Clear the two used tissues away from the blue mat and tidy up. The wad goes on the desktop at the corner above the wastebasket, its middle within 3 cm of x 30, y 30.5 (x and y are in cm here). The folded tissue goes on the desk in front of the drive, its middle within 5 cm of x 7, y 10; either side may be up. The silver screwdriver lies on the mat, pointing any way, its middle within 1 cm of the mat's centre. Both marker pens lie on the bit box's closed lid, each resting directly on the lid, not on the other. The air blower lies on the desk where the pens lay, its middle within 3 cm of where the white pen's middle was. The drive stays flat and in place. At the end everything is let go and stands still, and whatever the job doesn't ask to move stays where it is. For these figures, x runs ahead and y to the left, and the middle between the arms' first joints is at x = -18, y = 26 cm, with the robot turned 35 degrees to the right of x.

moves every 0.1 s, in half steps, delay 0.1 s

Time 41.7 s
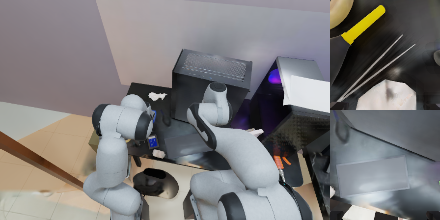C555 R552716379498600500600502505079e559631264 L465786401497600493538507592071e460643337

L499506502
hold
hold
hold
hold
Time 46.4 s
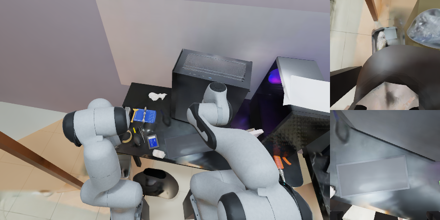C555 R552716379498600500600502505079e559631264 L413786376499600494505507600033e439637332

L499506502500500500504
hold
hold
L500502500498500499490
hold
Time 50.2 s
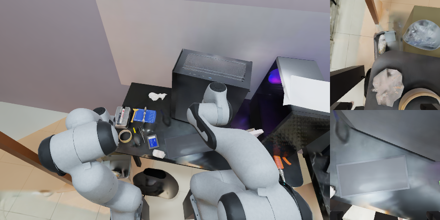C555 R552716379498600500600502505079e559631264 L413764377499600493505507600065e435627307

hold
hold
hold
hold
hold
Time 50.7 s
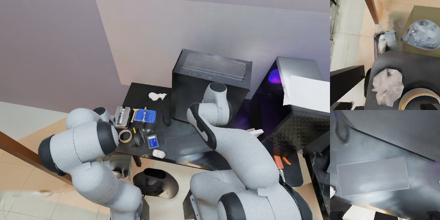C555 R552716379498600500600502505079e559631264 L413764377499600493505507600065e435627307

done
